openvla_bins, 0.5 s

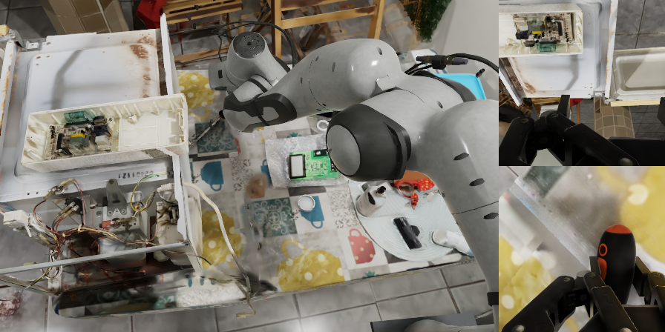R -37 -203 1085, -10 17 98, 76 65 -3, 37. L -429 -87 386, -6 -4 100, -100 7 -6, 89. Camera 904, 4 -45 -89

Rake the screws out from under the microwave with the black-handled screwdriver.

102 154 113 113 116 127 0 128 128 128 128 128 128 255
